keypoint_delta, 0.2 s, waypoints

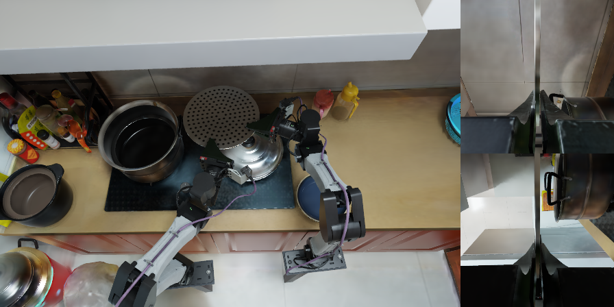R 25 838 527, -91 1 42, 1 100 -2, 4. L -97 838 468, 26 1 96, 0 100 -2, 4. Camera 1152, -4 89 46, 100 5 0

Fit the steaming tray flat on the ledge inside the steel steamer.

R500500499501505501500496501 L500501499499495501500504501
